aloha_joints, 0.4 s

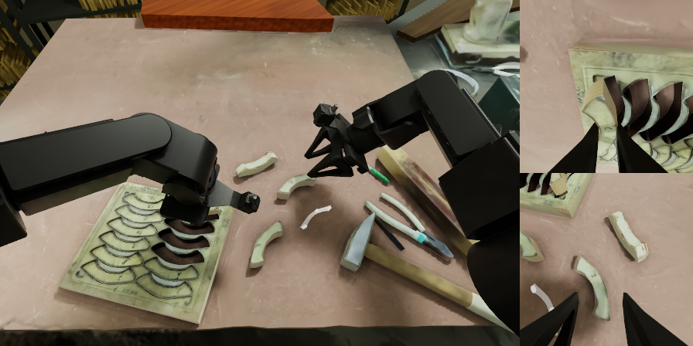R joints -84 14 72 -17 -34 89 6, 606 -113 65, -1 71 -71, 100 2 0, 43. L joints 99 -19 -113 73 75 -45 -69, 523 110 50, 18 18 -97, -97 21 -14, 17. Camera 275 -7 500, 58 -1 -81, -1 -100 0
[1.736, -0.328, -1.977, 1.277, 1.302, -0.784, -1.205, 0.17, -1.466, 0.248, 1.264, -0.296, -0.599, 1.547, 0.111, 0.43]

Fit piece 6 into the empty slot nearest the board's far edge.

[1.736, -0.334, -1.978, 1.291, 1.299, -0.776, -1.206, 0.00, -1.426, 0.265, 1.268, -0.332, -0.569, 1.496, 0.072, 0.43]
